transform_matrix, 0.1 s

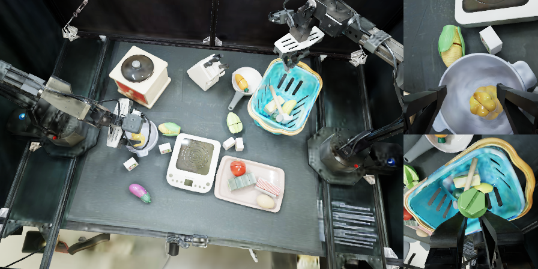R 217 -250 198, -12 0 -99, 55 -83 -7, 11. L 2 209 73, 11 -54 -84, -97 12 -21, 61. Camera -299 -10 877, 36 2 -93, 9 -100 2
right matrix: 0.826 0.550 -0.122 0.217 0.554 -0.833 0.002 -0.250 -0.100 -0.069 -0.993 0.198; gripper: 0.011
left matrix: -0.213 -0.971 0.109 0.002 -0.836 0.123 -0.535 0.209 0.506 -0.205 -0.838 0.073; gripper: 0.061

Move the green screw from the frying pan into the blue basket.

right matrix: 0.812 0.582 -0.033 0.193 0.582 -0.813 0.000 -0.279 -0.026 -0.019 -0.999 0.185; gripper: 0.004
left matrix: -0.212 -0.971 0.109 0.002 -0.836 0.123 -0.535 0.209 0.507 -0.205 -0.838 0.073
